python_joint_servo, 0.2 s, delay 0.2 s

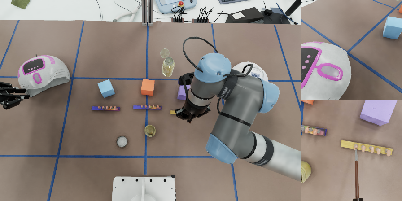R joints 34 -59 114 -111 121 53, 346 -179 152, -18 -3 -98, 16 -99 0, 5. L joints -54 -81 -91 -174 -118 -21, 459 523 129, 39 -46 -80, -77 -64 0, 35. Camera 187 -15 796, 35 -2 -94, 0 -100 2
right.servo_j([0.587, -1.034, 1.983, -1.932, 2.107, 0.927])
right.gripper.move(0.005)
left.servo_j([-0.940, -1.412, -1.583, -3.042, -2.067, -0.361])
left.gripper.move(0.035)

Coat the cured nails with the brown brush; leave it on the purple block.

right.servo_j([0.568, -1.034, 2.037, -1.976, 2.096, 0.943])
right.gripper.move(0.000)
left.gripper.move(0.034)
